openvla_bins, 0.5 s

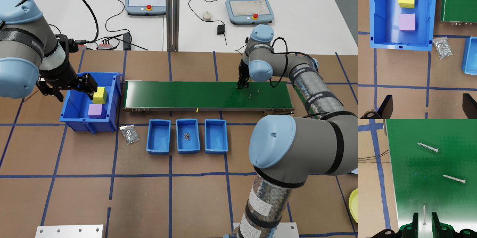R 290 -160 1092, -2 46 89, -8 89 -46, 20. L -312 -63 710, -1 45 90, 100 -6 4, 88. Camera 915, 2 -46 -89

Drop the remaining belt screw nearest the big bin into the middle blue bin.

128 129 130 128 128 128 38 128 128 128 128 128 128 255
